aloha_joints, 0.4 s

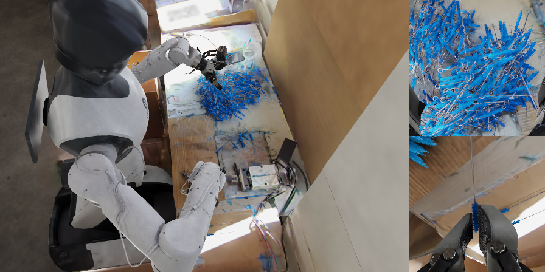R joints 18 -40 -40 -118 -3 13 59, 301 -206 72, -1 2 -100, 82 -58 -2, 5. L joints 88 -75 -111 -118 58 -24 -65, 455 341 186, 78 -21 -59, -27 -96 -1, 120. Camera 239 -619 1202, 7 54 -84, 99 -13 0
[1.542, -1.309, -1.929, -2.062, 1.014, -0.427, -1.128, 1.00, 0.321, -0.701, -0.707, -2.062, -0.050, 0.234, 1.024, 0.04]

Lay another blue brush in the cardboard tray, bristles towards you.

[1.542, -1.309, -1.929, -2.062, 1.014, -0.427, -1.128, 1.00, 0.279, -0.372, -0.650, -2.057, 0.057, 0.541, 1.035, 0.01]
